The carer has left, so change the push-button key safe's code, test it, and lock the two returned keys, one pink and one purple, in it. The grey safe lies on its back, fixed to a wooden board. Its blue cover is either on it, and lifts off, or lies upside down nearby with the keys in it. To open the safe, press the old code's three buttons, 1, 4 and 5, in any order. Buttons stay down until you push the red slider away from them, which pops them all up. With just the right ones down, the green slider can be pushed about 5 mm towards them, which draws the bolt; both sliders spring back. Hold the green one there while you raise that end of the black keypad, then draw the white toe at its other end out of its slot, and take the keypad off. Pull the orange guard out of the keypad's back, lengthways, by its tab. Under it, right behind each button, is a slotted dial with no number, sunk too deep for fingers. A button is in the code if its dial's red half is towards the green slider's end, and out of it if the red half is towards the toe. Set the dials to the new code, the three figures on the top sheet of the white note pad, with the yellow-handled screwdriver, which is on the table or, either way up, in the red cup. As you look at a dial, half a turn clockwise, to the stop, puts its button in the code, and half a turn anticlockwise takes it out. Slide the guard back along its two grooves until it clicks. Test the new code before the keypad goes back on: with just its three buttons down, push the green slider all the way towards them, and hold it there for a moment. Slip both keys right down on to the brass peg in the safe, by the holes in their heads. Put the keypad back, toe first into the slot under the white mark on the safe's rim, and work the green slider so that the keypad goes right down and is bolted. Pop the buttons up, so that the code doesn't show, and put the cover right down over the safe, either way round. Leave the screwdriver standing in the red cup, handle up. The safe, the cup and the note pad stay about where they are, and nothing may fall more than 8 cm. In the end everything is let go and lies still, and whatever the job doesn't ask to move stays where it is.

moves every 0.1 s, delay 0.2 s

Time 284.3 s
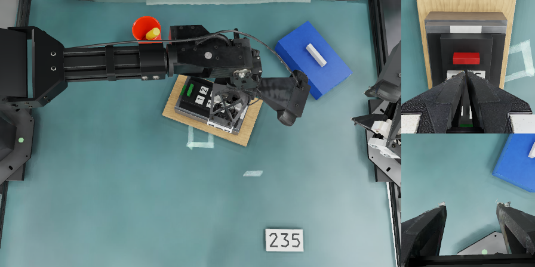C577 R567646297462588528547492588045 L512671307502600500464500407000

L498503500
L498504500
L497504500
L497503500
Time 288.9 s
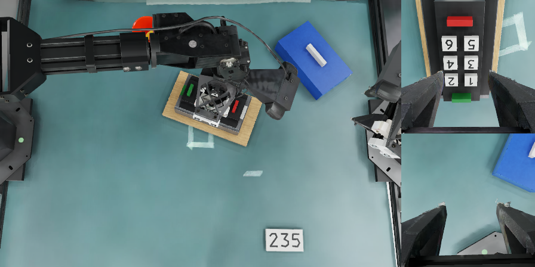C577 R567646297462588528547492588045 L506663309499600499464499407039

L500498501
hold
hold
R500504508499505497500 L485499499
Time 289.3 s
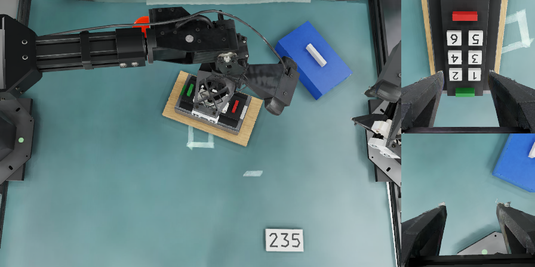C577 R567646297462588528547492588045 L505662310500600500464500407039

R499508515498509495500 L470498498
R498511522497513493500 L461497497
R498507515497509495500 L472499498
R497506515497509495500 L472500498
R496507516496509495500 L467501498
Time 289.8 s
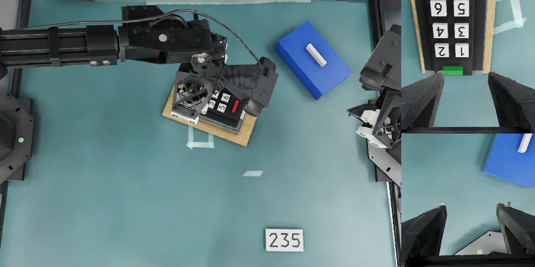C577 R567650303473591531556489582045 L495660309500600500464500407039

R496509522495511494500 L461501497
R496505516496509496500 L472502497
R496505517495509497500 L471503497
R494508519493509496500 L466504497
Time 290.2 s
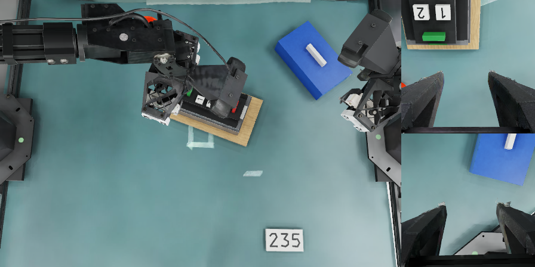C577 R567653309482594529563488577045 L484659308501600500464500407039

R495510526492512495500 L461502497
R496506519494509498500 L472504498
R495507520494508499500 L472505498
R493510524492508500500 L466506497
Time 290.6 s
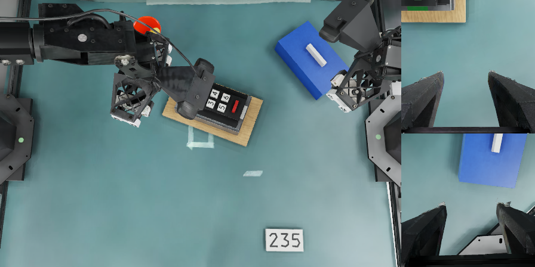C577 R566657316492597524570488571045 L472658307501600500464500407039

R493513531491511499500 L460504497
R495508524493508500500 L472505498
R494508524493507502500 L472506498
R492511527493506503500 L467507497
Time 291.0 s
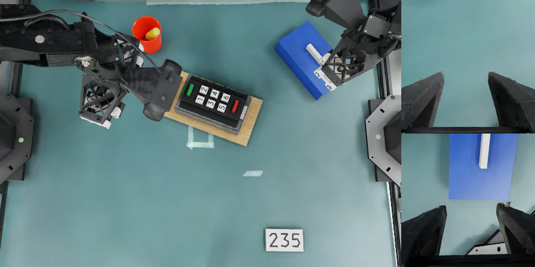C577 R565662325498599516575491565045 L461657306502600500464501407039

R493512532492508504500 L463505497
R494508524494506504500 L472506498
R495508514497504503500 L476507498499500503500
R495508506499502503500 L478508498499500503500
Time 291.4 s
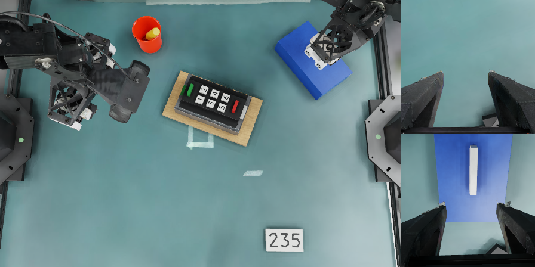C577 R564668335498600506580498560045 L448656305503600500464502407039

R496508503 L480508498499499503500
R498507501 L483508498499499504500
R500506500 L486507498499500504500
R500506499 L489508498499500504500
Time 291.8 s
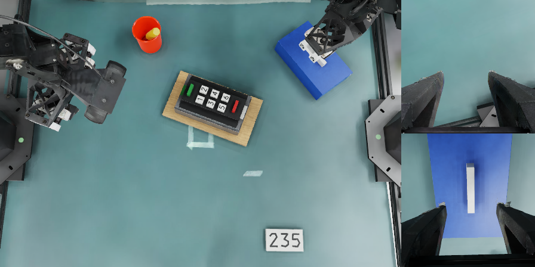C577 R562671336497600505580499559045 L442655305504600501464502407039

R500505499 L491508498499500504500
R501504499 L491508499499500504500
R501504499 L491508499499500504500
R501504499 L492508499499500504500
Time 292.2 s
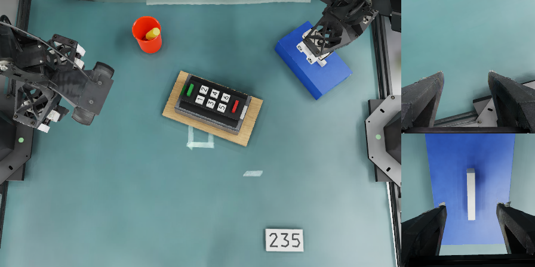C577 R562673337497600505580499560045 L437655304504600501464502407039

R501502499 L494508499499500504500
L497508500499499504500
R501499499 L499509500498499504500
R501499498 L500508500499500504500
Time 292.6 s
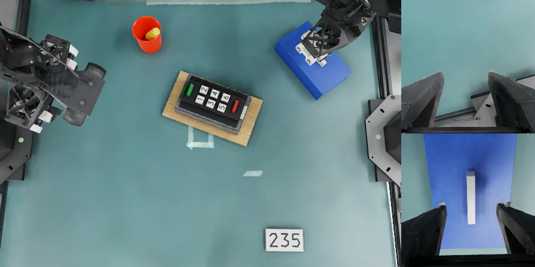C577 R562675337497600505580499560045 L435655304504600501464502407039

R501499498 L500508499499500505500
R501498499 L501509499499500505500
R501498500 L501507499499500503500
R500498500 L501504499
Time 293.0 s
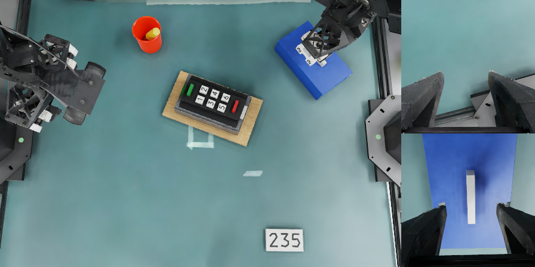C577 R562675337497600505581500559045 L435656304502600500464501407039

L501502499
hold
hold
hold
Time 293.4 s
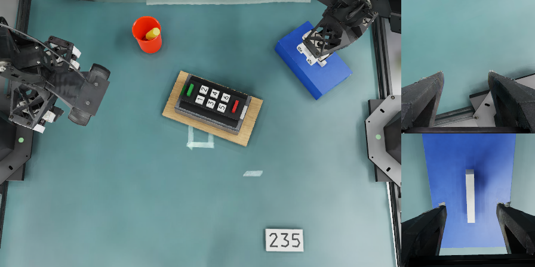C577 R562675337496600505581500559045 L435657304501600500464500407039

hold
R499501500
R499503500499500500500
R499507500498500499500
R500510500
R500511500498500498500
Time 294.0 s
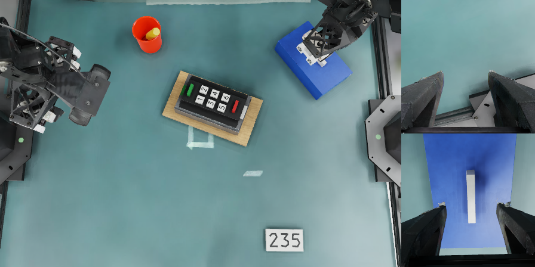C577 R562675337495600505581501559045 L435657304501600500464500407039

R500511499498500497500
R501511499497500497500
R501511500498500497500
R500509500
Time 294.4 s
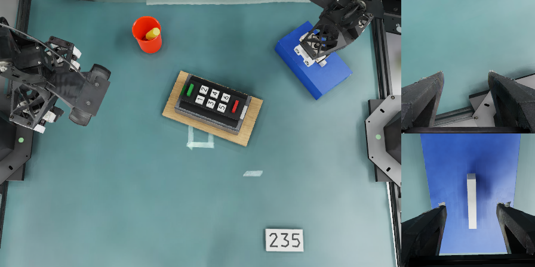C577 R562678336498600502581500559045 L435657304501600500464500407039

R500506500
R500504500
R500503500
R500503500
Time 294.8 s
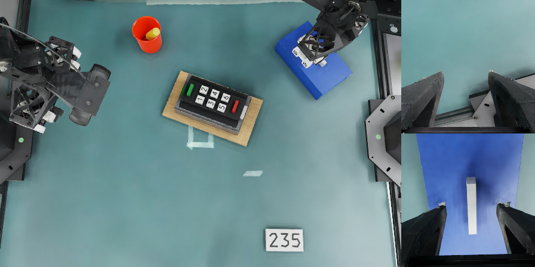C577 R562680337498600502581500559045 L435657304501600500464500407039

R500502500
R500502500
hold
hold
hold
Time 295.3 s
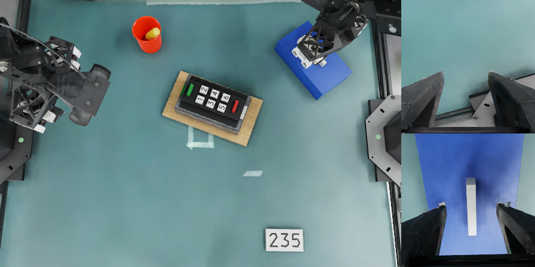C577 R562680337499600502581500558045 L435657304501600500464500407039

hold
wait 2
R499500500500500500460
R499500500500499500460
R499499500500499500469
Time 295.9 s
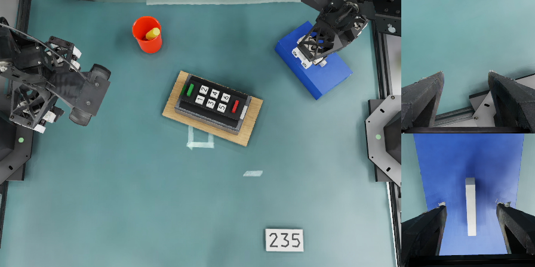C577 R562680337500600501581500558038 L435657304501600500464500407039

R499499500500500500489
R499499501500500501492
R499499500500499501492
R499500500500500500492
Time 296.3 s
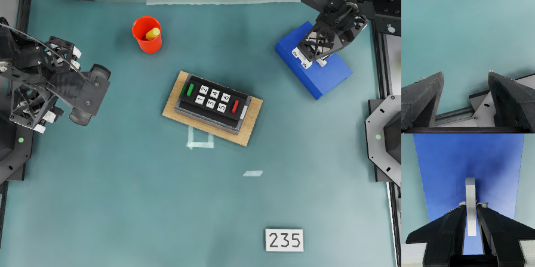C577 R562680336500600501581499558008 L435657304501600500464500407039

hold
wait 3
R499485501502500503493
R499470500505500506493
R493452498505500506493
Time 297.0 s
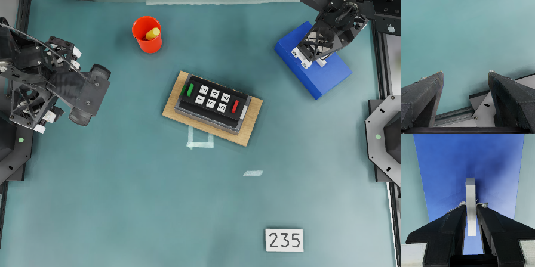C577 R562680336500600501581500559008 L435657304501600500464500407039

R488443495503500504493
R481443491502498502493
R478446489501496501493
R471464486500492500493
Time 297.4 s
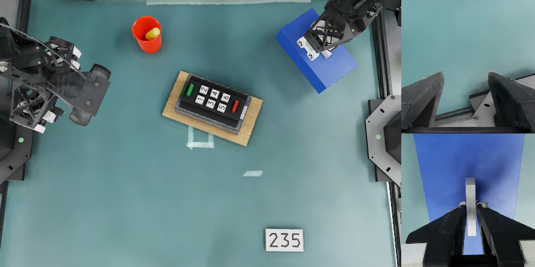C577 R559665335495600505581501558008 L435657304501600500464500407039

R467480484500489500493
R466491484500488499493
R465496484500487499493
R464498484499486498493
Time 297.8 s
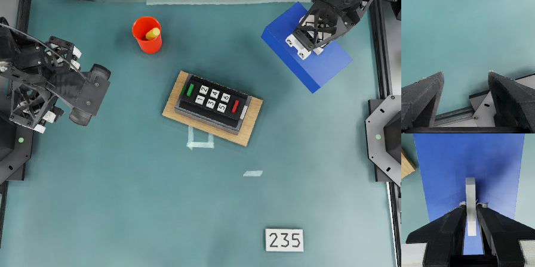C577 R548653329495600504573501568008 L435657304501600500464500407039

R463499483499486499493
R462499483500486499493
R462499483500487500492
R461499482500487500492
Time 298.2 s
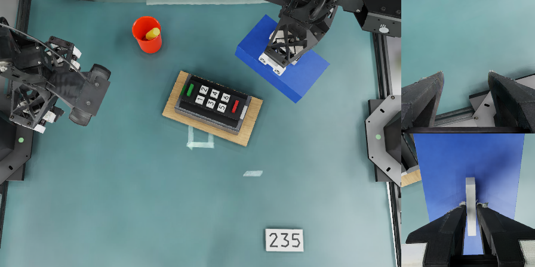C577 R536653324496600503563500578008 L435657304501600500464500407039

R474498488500492501492
R475498488500492501492
R470497487501491502492
R463497483501489502492
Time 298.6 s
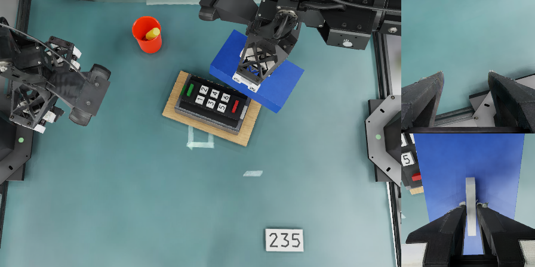C577 R525653319496600502552500585008 L435657304501600500464500407039

R474497487501492502492
R476499488500493501492
R476501491500494502492
R475502490500493502492
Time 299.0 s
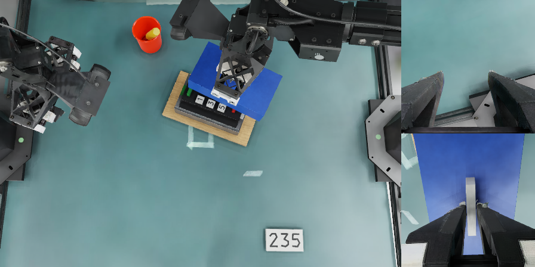C577 R514654313495600502543500590008 L435657304501600500464500407039

R480500490500494502492
R487503493500496502492
R493505497
R496506498
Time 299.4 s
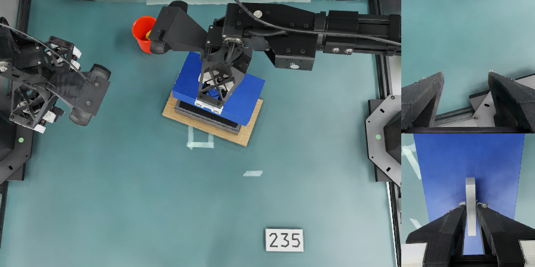C577 R508656310495600502537500593008 L435657304501600500464500407039

R498506499
R500507498
R501508498
R501508498
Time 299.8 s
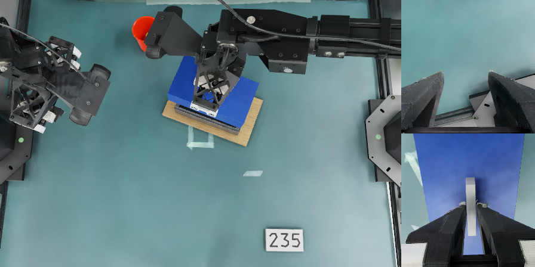C577 R505658310494600502536501593008 L435657304501600500464500407039

R501507498
R502505498
R502502498
R503500498
